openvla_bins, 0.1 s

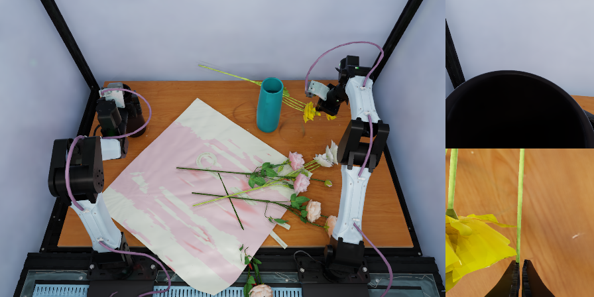R 356 -149 1124, -26 25 93, 41 -85 34, 2. L -345 -183 1039, -10 -76 64, 99 -9 4, 79. Camera 959, -2 -53 -85

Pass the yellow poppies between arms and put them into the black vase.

128 128 128 128 129 128 0 128 128 128 128 128 128 197
